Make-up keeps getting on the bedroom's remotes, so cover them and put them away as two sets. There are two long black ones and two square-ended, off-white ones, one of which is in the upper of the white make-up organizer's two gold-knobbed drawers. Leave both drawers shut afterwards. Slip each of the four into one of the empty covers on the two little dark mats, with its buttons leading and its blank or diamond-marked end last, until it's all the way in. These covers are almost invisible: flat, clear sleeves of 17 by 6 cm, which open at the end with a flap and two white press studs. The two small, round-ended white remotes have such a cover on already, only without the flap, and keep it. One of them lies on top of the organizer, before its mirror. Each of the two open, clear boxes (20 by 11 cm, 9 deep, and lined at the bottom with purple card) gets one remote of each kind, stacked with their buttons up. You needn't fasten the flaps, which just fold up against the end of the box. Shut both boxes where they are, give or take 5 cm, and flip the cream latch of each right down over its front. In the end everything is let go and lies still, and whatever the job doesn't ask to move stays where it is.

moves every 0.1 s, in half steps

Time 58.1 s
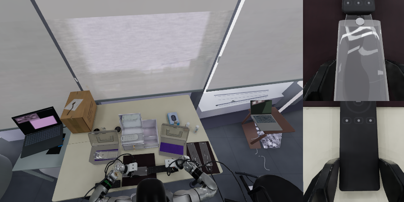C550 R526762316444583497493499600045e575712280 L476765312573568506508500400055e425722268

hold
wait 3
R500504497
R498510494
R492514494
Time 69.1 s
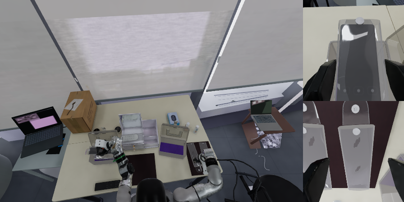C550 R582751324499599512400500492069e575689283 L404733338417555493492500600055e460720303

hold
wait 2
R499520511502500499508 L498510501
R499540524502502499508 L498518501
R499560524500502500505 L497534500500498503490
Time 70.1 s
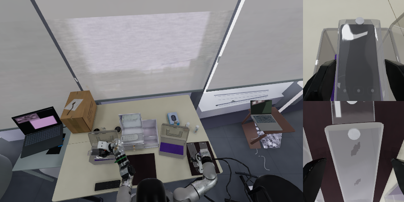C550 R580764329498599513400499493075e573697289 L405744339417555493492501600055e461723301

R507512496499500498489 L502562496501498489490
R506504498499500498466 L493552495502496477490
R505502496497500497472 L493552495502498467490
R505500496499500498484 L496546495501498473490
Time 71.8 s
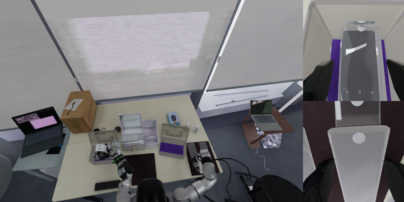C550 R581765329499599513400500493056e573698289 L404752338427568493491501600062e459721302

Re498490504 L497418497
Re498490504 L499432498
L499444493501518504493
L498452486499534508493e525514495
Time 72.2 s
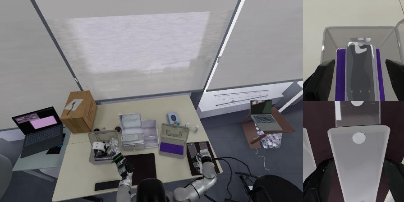C550 R582765329499599512400500493056e573697289 L403741337426567497496500600058e460720303

L505460493502544512491e525524490
L510474497499546511494
L510482502500544513491
L519482513502548514494
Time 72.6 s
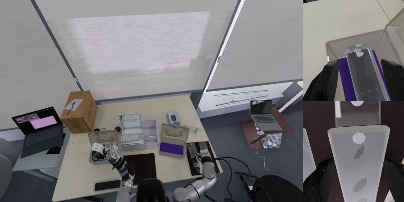C550 R582765329499599513400500493056e573697290 L404736335423562516520500598047e462725300

L524484522505550512491
L524486522505550512494
L525486521506548511491
L528490518505548509494
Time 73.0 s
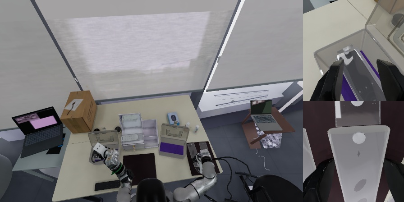C550 R581765329499599512400500493056e573696290 L407734338426556538546500589037e459730295

L534490519506548508491
L534492516505548506494
L540492514507548505491
L546490514507550502493
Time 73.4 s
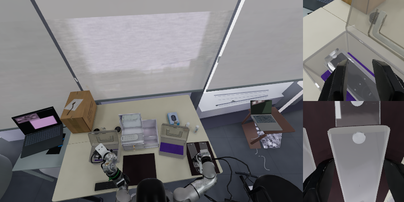C550 R581765329499599513400500493056e573696290 L411733339437551558568501573026e452734290

L557488515507552499491
L563490513507552496494
L568492506505550493491
L570488499503548495494
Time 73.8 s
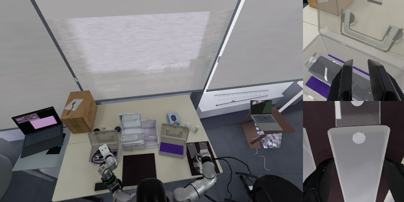C550 R581765329499599513400500493056e573696290 L421730341456548576586499551016e444734283

L575486500502548493492
L577490499499548493495
L576492504495546491494e456478479
L575492505492546494500e449468480
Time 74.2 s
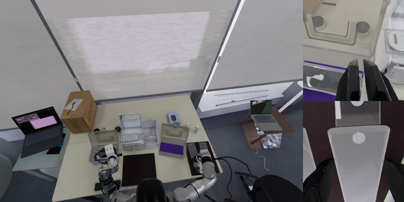C550 R581765329499599513400500493056e573696290 L434727342479549585597499524005e437731281

L573490512489544493500
L578492519486544493500
L573490528483540496500
L564490533483534496500
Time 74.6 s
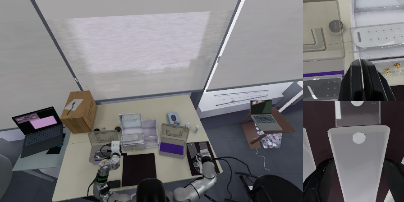C550 R581765329499599513400500493056e573696290 L446725345501556583600502497003e428719280

L546498527486524493500
L525502526491514495500
L511498529495508497500
L504492533497506500500
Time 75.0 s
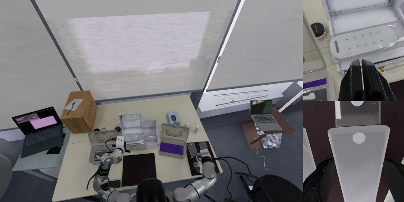C550 R581765329499599513400500493056e573696290 L453725350512561578599501485003e429714285

L499492527
L498492523497502497500
L498492520e501482510
L495490519500500497500e499482508
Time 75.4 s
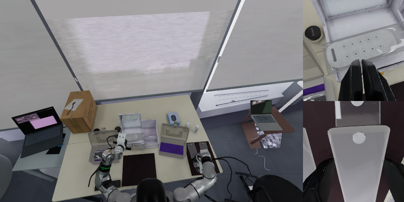C550 R581765329499599513400500493056e573696290 L454725353513564576598501482003e430712289

L498488520502500496500
L501486520502502496500
L498486517
L495488509
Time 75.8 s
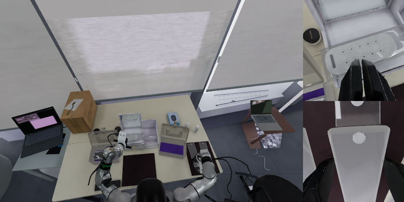C550 R581765329499599513400500493056e573696290 L455725356515565575598502479003e431710290

L495488507503496495500
L497486505503498495500
L497486505503498495500
L494484505503498495500
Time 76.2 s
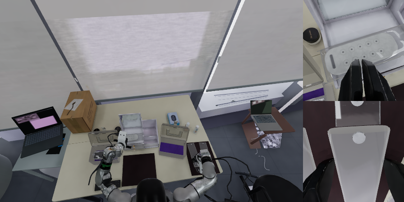C550 R581765329499599513400500493056e573696290 L455725356515565575598501480003e431710291

L495484504505496496500
L497490503
L501494502
L503498500
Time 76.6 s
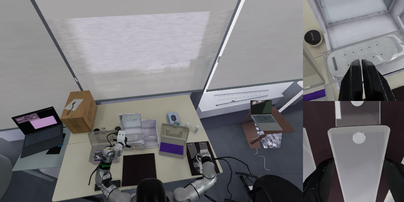C550 R581765329499599513400500493056e573696290 L454724356515563576598500481003e431709291

hold
hold
hold
R497472497499504498490 L492502515497498500500
R496444493496506498490 L483506530494496499500
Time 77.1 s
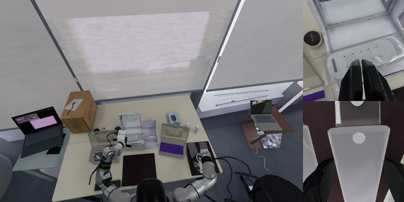C550 R582762329500599513400501494056e573695289 L454723358515563576598499481003e432709292

R487426482492518499490 L467516545491490502500
R483426470487528500490 L460526552488488505500
R480444470487526503490 L463524543488488505500
R476452468485530504490 L460532546487488506500
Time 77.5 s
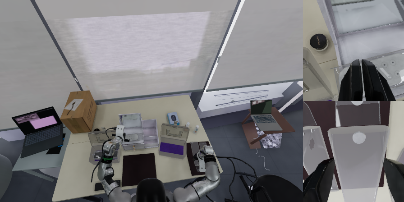C550 R580751326504600507400503509056e574689287 L450725366511567574599498486003e435704296

R476454465484534503490 L458540550485488504500
R471452462482542507490 L465548539489490506500
R467458460481542508490 L470552517492492506500
R461470457481544508490 L482540497498496504500
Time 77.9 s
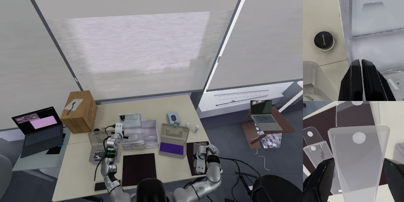C550 R576742321504600498405504532056e574685285 L445732372507571570600499491003e439702299

R460478455480546507490 L491528486500496503500
R452490454480546507490 L498512476501494502500
R447494455481546508490 L500498469501492502500
R441498458484546506490 L501498460500490500500
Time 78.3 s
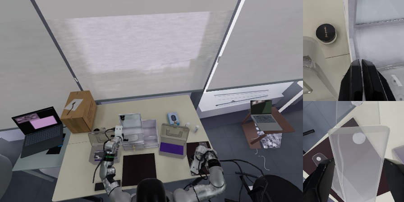C550 R570739314500599489417506556056e575682279 L444734368503570571600499496003e436707296

R436502460484546506490 L502498459498490501500
R431510461485546504490 L505498459500490500500
R430514462485546504490 L505498459497490500500
R425518463487546503490 L505498472
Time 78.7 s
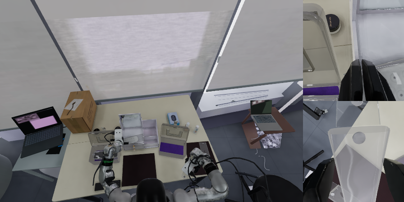C550 R559740308494598483436510576056e576681275 L445734361498570571600499503003e434712293

R421522464488546502490 L506500485
R445516475493530501490 L502502496
R445518481496526498490 L500504497
R435522484499528498490 L500504497
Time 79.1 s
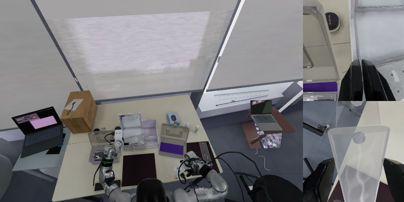C550 R549743304491598481453512587056e575681277 L445733360498571571600499503003e434712293

R433520483499528498490 L500504497
R435522491504526492490 L502488499500502503505
R430526501508522488490 L501470502501504502505
R424532503513520484490 L502456506e496464508
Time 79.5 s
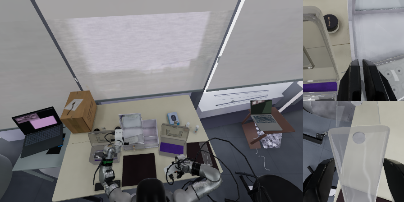C550 R535748304493599486464510593056e571682288 L445730361499570571600500502005e434711294

R456520500509516490490 L498468504
R462522508513510484490 L505482496500512500512
R457530520517508480490 L514484491503522500512
R447534521517504480490 L512478490507526502507
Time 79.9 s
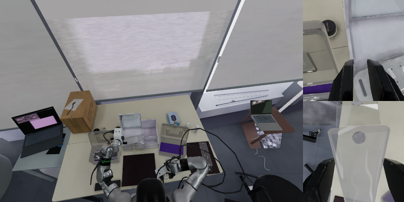C550 R525753306501600495468505595056e560687302 L446726360505569572600499494016e432707293

R465546524517510483490 L515482490507528502513
R471556521516508484490 L515490490508530501512
R476558518513504487490 L511500488506526501507
R489544515509504492490 L514500488507530502513
